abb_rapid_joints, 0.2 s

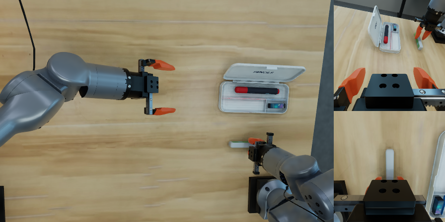R joints 26 90 -32 32 0 -63, 149 -338 30, 0 0 -100, 100 -3 0, 29. L joints -39 127 -83 5 -45 27, 320 -91 131, -10 -84 -53, -99 2 17, 90. Camera 341 -15 734, -12 -11 -99, 0 -99 11
T_ROB_R: MoveAbsJ [25.5,89.7,-32.0,32.0,-0.3,-62.7], vmax, fine, tool0;
T_ROB_R: g_MoveTo 28.6;
T_ROB_L: MoveAbsJ [-39.3,126.5,-82.8,4.6,-44.6,27.5], vmax, fine, tool0;
T_ROB_L: g_MoveTo 89.8;

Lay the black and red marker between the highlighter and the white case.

T_ROB_R: MoveAbsJ [24.5,89.3,-34.1,34.6,-0.2,-63.9], vmax, fine, tool0;
T_ROB_R: g_MoveTo 29.0;
T_ROB_L: g_MoveTo 90.6;
